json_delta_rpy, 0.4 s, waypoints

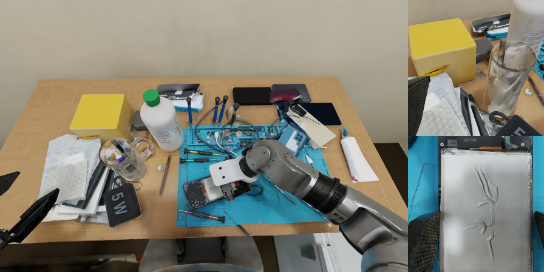R 194 -59 30, -14 48 -87, 96 27 -1, 61. L 164 280 209, 90 -35 -27, -36 -93 3, 82. Camera 100 1 501, 46 -3 -89, -3 -100 2

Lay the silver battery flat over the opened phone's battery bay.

{"right": {"position": {"x": -2.5, "y": 1.2, "z": -10.8}, "rotation": {"roll": 0.1, "pitch": -0.1, "yaw": 0.5}, "grip": 0.25}, "left": {"position": {"x": 0.0, "y": -0.1, "z": 0.1}}}
